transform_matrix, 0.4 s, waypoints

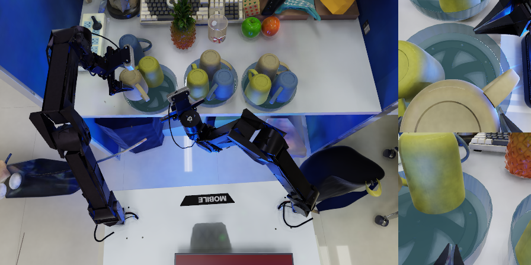R 406 94 55, 89 40 -21, 41 -91 -1, 0. L 436 230 149, 5 -61 -79, -100 -9 0, 77. Camera -35 27 925, 32 -2 -95, -7 -100 0
right matrix: 0.191 0.410 0.892 0.406 0.076 -0.912 0.403 0.094 0.979 -0.009 -0.205 0.055; gripper: 0.000
left matrix: 0.070 -0.996 0.051 0.436 -0.788 -0.087 -0.609 0.230 0.611 0.003 -0.791 0.149; gripper: 0.077

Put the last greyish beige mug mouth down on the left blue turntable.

right matrix: 0.214 0.418 0.883 0.404 0.116 -0.908 0.402 0.093 0.970 0.016 -0.243 0.046
left matrix: 0.073 -0.996 0.042 0.434 -0.786 -0.083 -0.613 0.230 0.614 0.012 -0.789 0.135; gripper: 0.065
